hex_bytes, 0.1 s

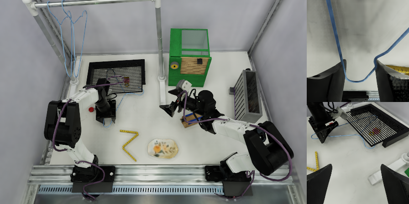R 27 790 472, -87 7 49, 49 1 87, 84. L -274 949 439, 1 100 5, 100 -1 9, 51. Camera 980, -4 87 50, 100 4 0

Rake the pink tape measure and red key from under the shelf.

8008008008008008000AD8017FE805800800800E12
